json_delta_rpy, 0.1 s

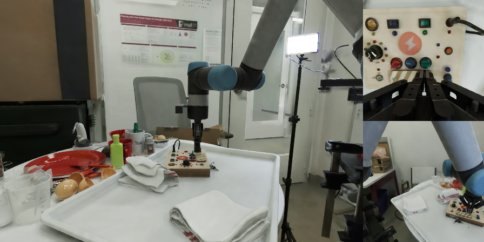R 521 -230 68, 0 0 -100, 36 -93 0, 1. Camera 270 493 296, 39 -90 -17, -92 -40 0

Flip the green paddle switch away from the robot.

{"arm": {"position": {"x": 2.4, "y": 0.6, "z": -0.4}, "grip": 0.00}}
